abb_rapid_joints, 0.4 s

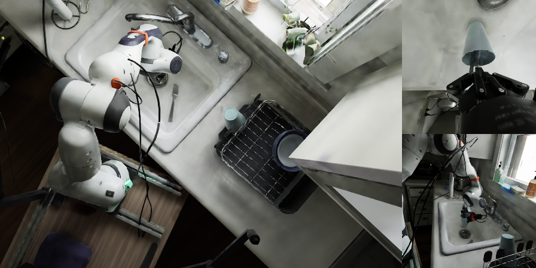R joints 9 35 -6 -121 81 130 -148, 544 168 155, 9 73 -68, -99 12 0, 8. Camera 274 -294 1629, 3 2 -100, 42 -91 0
MoveAbsJ [8.6,35.4,-5.6,-120.6,81.1,129.5,-148.1], vmax, fine, tool0;
g_MoveTo 8.2;

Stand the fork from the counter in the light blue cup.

MoveAbsJ [8.4,37.4,-5.8,-119.3,81.0,130.8,-147.7], vmax, fine, tool0;
g_MoveTo 0.0;
